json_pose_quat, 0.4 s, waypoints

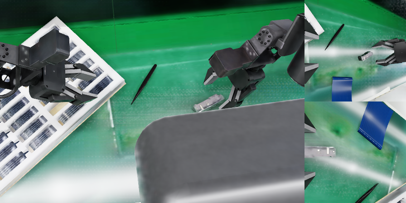R 356 -123 56, -18 47 -87, 93 35 0, 63. L 368 164 147, 0 -70 -71, -100 0 0, 41. Camera 45 66 881, 35 -4 -94, -11 -99 0
{"right": {"position": [0.356, -0.123, 0.056], "rotation": [0.214, -0.548, -0.795, -0.148], "gripper": 0.063}, "left": {"position": [0.368, 0.164, 0.147], "rotation": [0.267, 0.654, -0.654, 0.269], "gripper": 0.041}}

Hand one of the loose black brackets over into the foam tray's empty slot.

{"right": {"position": [0.355, -0.123, 0.038], "rotation": [0.214, -0.549, -0.794, -0.147], "gripper": 0.062}, "left": {"rotation": [0.268, 0.654, -0.654, 0.268], "gripper": 0.040}}
